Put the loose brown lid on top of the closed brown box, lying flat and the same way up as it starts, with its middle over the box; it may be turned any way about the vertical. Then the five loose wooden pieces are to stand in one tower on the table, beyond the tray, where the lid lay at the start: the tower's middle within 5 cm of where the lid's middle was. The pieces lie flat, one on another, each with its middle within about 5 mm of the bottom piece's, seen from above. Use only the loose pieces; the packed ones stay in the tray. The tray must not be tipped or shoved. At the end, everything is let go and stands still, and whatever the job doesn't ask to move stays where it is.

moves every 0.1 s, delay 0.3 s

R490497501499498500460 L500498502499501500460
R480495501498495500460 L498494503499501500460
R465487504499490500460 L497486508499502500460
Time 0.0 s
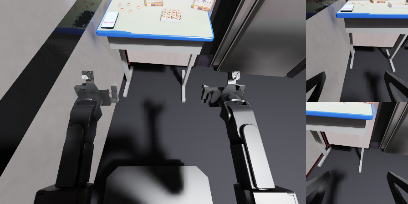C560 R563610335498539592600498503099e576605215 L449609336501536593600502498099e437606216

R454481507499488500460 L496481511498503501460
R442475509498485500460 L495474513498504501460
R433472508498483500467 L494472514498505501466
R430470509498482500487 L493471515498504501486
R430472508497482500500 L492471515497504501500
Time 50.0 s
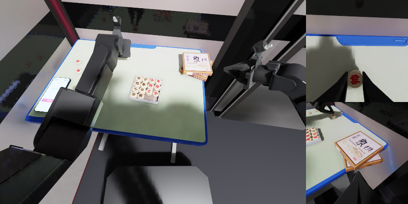C560 R567595337433544560567501575000e624578236 L468605375507572570599500490024e434589272

L500503500
L500503500
L500502500
L500503500
L500502500
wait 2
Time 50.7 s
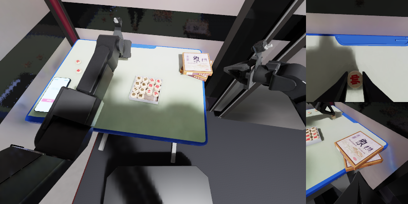C560 R567595337433544560567501575000e624578236 L468606376507572569599500490024e434589273

hold
L500500500500500499519
L500500500500500499519
L500500500500500500513
hold
hold
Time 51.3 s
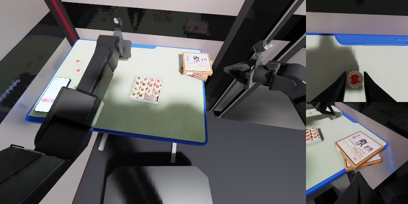C560 R567595337433544560567501575000e624578236 L468607376507572569599501489035e434589273

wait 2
L499492500
L499484500
L489477499501497500500
L479473497502495500500
L459483492502491500500
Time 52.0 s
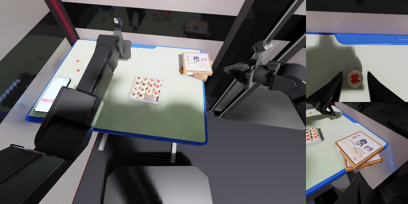C560 R567595337433544560567501575000e624578236 L468606375507573568599501489041e434589273

L439493489502487501500
L431502484500486501500
L436509481499486501500
L438505483500486501500
L439503484500487502500
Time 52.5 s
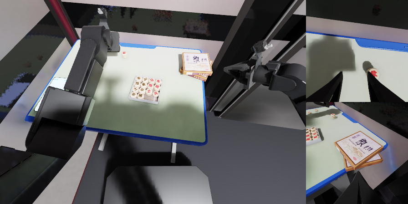C560 R567595337433544560567501575000e624578236 L454598373499572569600499502041e429588271

L440503485500489502500
L443505485500492501500
L457512490500496501500
L467518494
L481520497
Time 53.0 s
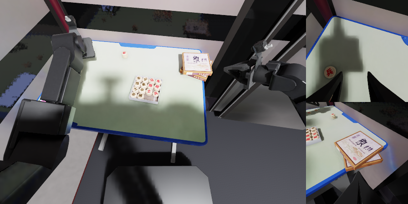C560 R567595337433544560567501575000e624578236 L430600367486573567598500521041e420589263

L485520496498498501500
L489512496
L492507496
L493504496
L493504496
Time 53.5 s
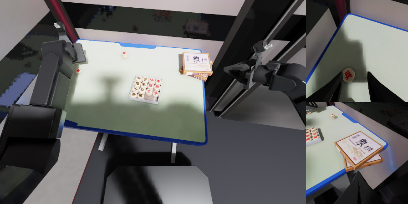C560 R567595337433544560567501575000e624578236 L418605366484571568597500524041e415589258

L493504496
L493504496
L494504497
L496502498
L498501499
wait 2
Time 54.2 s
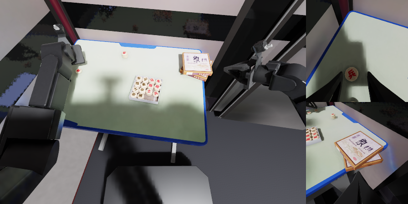C560 R567595337433544560567501575000e624578236 L417606365483572567597500525041e415589258

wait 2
L499505501
L498509503
L496515503
L496517502
L497513501
L499510501
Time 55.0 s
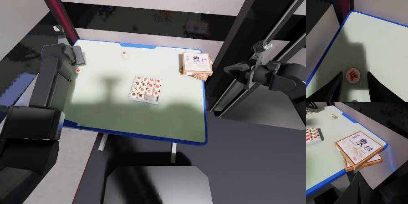C560 R567595337433544560567501575000e624578236 L416607365482571568597501525041e414589257

L501506501499500499477
L502504500499500499477
L501503500499499499487
L501504500499500499494
L501503500499500499494
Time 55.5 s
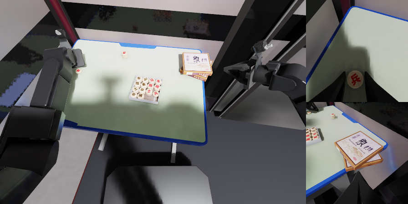C560 R567595337433544560567501575000e624578236 L414611366483571568597501524032e414589257

L501503500499500500494
L501493500499500500505
L501483500
L516474502501504500500
L529468504503508501500
L551466507504513501500
L567470508504517501500
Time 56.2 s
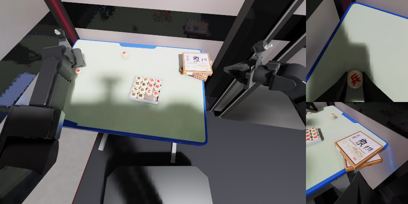C560 R567595337433544560567501575000e624578236 L415611365484575565597500525024e415589258

L579476508504519500500
L580478506504518499500
L572477505503515499500
L567477505503513500500
L555482507504508500500
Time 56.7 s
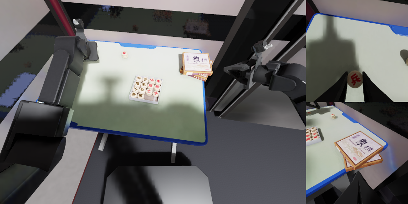C560 R567595337433544560567501575000e624578236 L435603366496575567600500506024e418589262

L545489508504504500500
L528497508
L516502509
L506502506
L505498503
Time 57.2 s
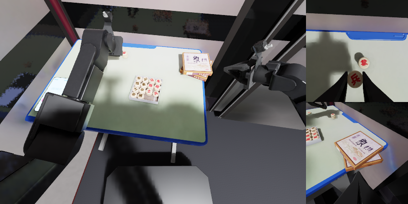C560 R567595337433544560567501575000e624578236 L464598369507573568599500490024e429590269

L507493502
L507493502
L507493502
L507493502
L506493502
L503496501
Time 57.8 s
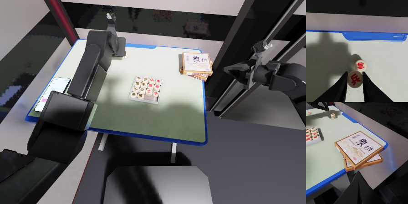C560 R567595337433544560567501575000e624578236 L465600370507573568599500490024e431590270

L501498500
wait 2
L502503503
L503506506
L504511509
L503516510
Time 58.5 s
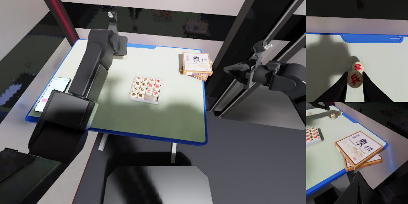C560 R567595337433544560567501575000e624578236 L466599371508572569599500489024e431589271

L501516508
L501514506
L500510504
L501508502
L500506501
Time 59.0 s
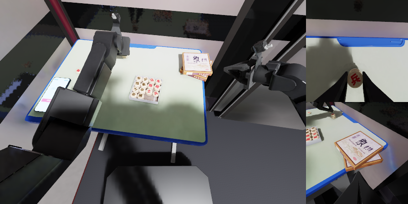C560 R567595337433544560567501575000e624578236 L468602375508571570599500489024e433589272

L500504501
L499503500
L499503500
L499503500
L499503500
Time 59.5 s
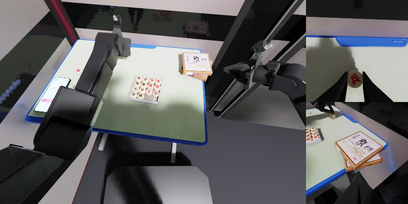C560 R567595337433544560567501575000e624578236 L468604375508572569599500489024e434589273

L499503500
hold
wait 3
L500500500499500500518
L500500500499500500518
L500499501500500500513
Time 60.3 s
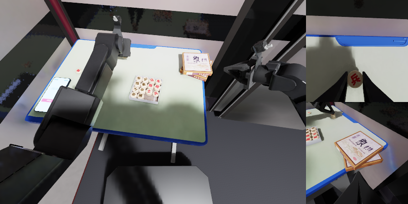C560 R567595337433544560567501575000e624578236 L468605375507572569599500489024e434589273

hold
hold
hold
hold
L500492500
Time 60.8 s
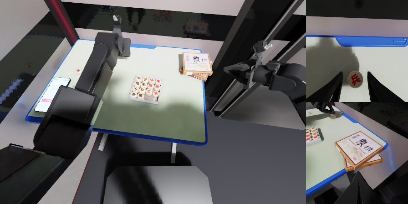C560 R567595337433544560567501575000e624578236 L468604376507572569599500489041e434588273

L500483500
L490476496501498499500
L480473491503496499500
L462485480503493500500
L446498472501491501500
L441509466500490501500
L443506467501490501500
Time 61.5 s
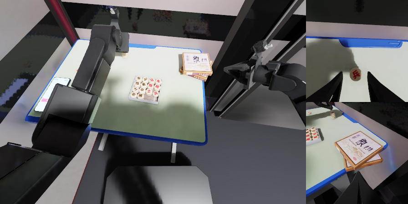C560 R567595337433544560567501574000e624578236 L466597373507573568600499491041e432588272

L446501467501490500500
L446501467501490500500
L449503470501493500500
L451504472501495501500
L461509482501497502500
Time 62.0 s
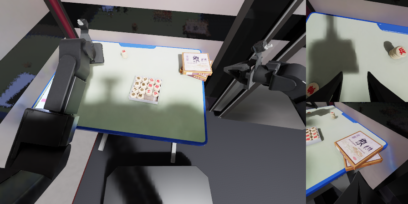C560 R567595337433544560567501575000e624578236 L440600359495573568600500508041e420592257

L471515491
L484516497
L486517498
L491510498
L492506497
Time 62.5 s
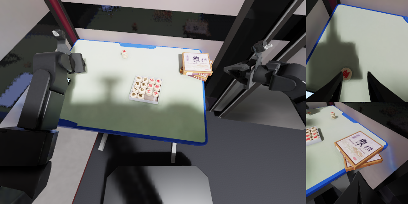C560 R567595337433544560567501575000e624578236 L424603351491571570599500513041e411593245

L494503496
L494503496
L494503496
L494502497
L495501498
L497500499
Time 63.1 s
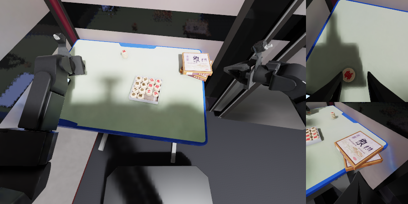C560 R567595337433544560567501575000e624578236 L423606351491572569599500513041e411593245

hold
hold
hold
hold
hold
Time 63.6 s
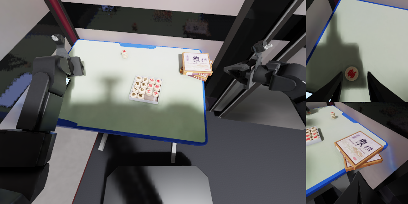C560 R567595337433544560567501575000e624578236 L421606350490572569599500514041e410593244

L499505501
L497510503
L495515503
L495517502
L496514502
L498511501
L499507500499499499477
L501504500499500499477
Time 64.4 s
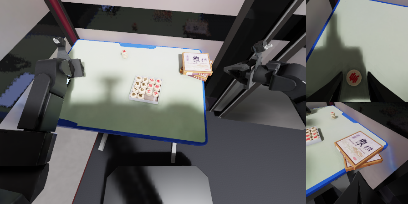C560 R567595337433544560567501575000e624578236 L420610352490571569599501514041e410593244

L501503500499500499487
L501503500499500500495
L501503500500500500495
L501503500500500500495
L501493500499500500504
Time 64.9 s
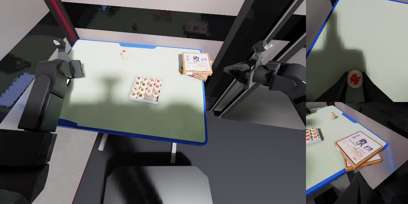C560 R567595337433544560567501575000e624578236 L419612352490572569599500514024e410593244

L501484500
L514473506501503500500
L526467512502506501500
L547464521505509500500
L563470525504512500500
L575478525502514499500
L572478525502513500500
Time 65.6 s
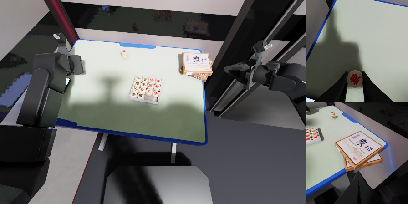C560 R567595337433544560567501575000e624578236 L423605353492574566599500511024e411592248

L563480523502510500500
L559484521501509499500
L548491519501505500500
L538495518
L525503513
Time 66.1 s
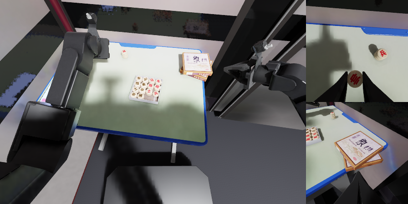C560 R567595337433544560567501575000e624578236 L451596363504573569600500494024e421590263

L514506510
L505503506
L504498504
L506494503
L506493503
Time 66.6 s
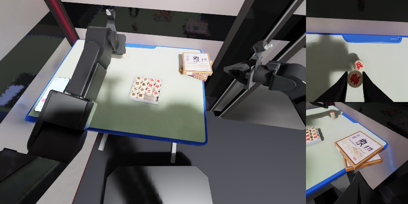C560 R567595337433544560567501575000e624578236 L465597370507573568599500490024e431589270

L505495502
L502498501
hold
hold
hold
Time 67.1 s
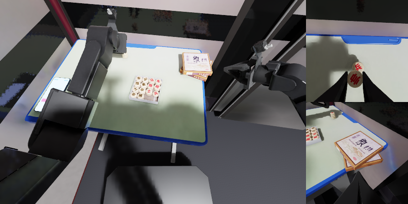C560 R567595337433544560567501575000e624578236 L466597370507572569599500490024e431589271

L502503503
L503506506
L504512508
L503515510
L502515508
L501513506
L501509503
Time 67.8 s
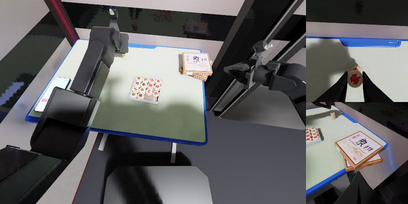C560 R567595337433544560567501575000e624578236 L467598373508571570599500489024e432589272

L500506502
L501503501
L500502501
hold
hold
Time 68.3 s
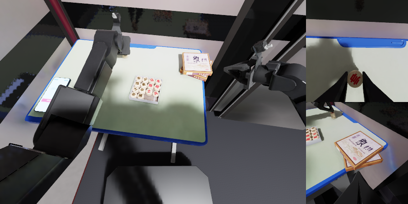C560 R567595337433544560567501575000e624578236 L468602375507572569599500490024e434588273

L500501500499500499518
L500501500500500499519
L500501500500500500514
hold
hold
hold
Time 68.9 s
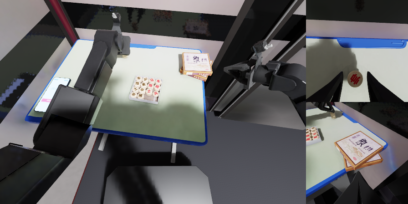C560 R567595337433544560567501575000e624578236 L468602376507572569599500490040e434588274

hold
L500491498
L499481496
L498473484505500499500
L495468471510500499500
L492481458512501500500
L488494454511500500500
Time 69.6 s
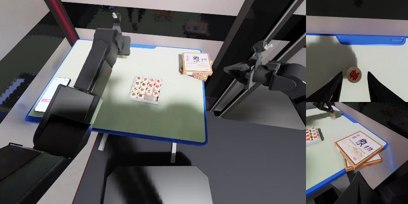C560 R567595337433544560567501575000e624578236 L468602374507575566599500489042e434588274

L489495464509499499500
L493491474508500499500
L493492488506499500500
L492494495503499501500
L493499498
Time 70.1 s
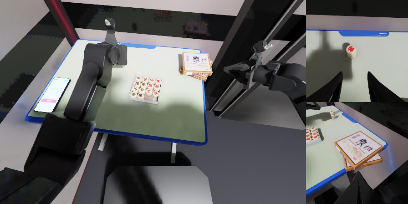C560 R567595337433544560567501575000e624578236 L468595358510564577599499488042e429596258

L493499498
L493499498
L493499498
L495500498
L498501499
hold
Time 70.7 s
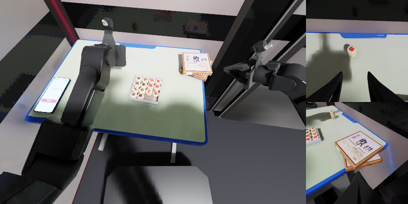C560 R567595337433544560567501575000e624578236 L468592355510559580599499488042e428597256

hold
hold
hold
hold
hold
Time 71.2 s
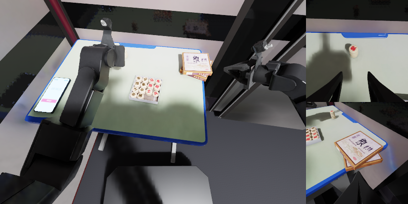C560 R567595337433544560567501575000e624578236 L467592355510559580599500488042e428597255

hold
hold
hold
hold
hold
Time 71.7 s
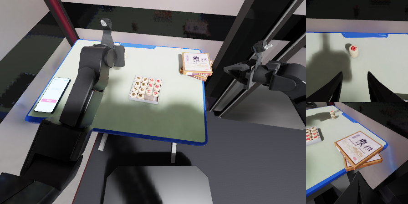C560 R567595337433544560567501575000e624578236 L467592355510559580599500488042e428597255

hold
hold
hold
hold
hold
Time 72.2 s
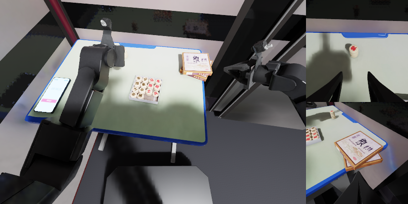C560 R567595337433544560567501575000e624578236 L467592355510559580599500488042e428597255

done
